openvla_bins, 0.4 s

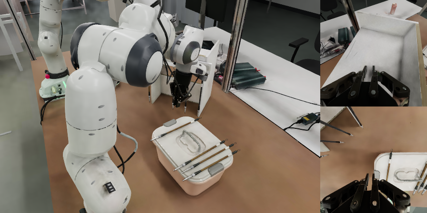R 79 -12 1055, -15 85 51, 57 50 -65, 16. L 95 -319 1288, 52 71 47, -12 61 -79, 23. Camera 878, -1 -79 -62

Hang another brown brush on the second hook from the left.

150 148 109 106 112 155 46 128 128 128 128 128 128 67
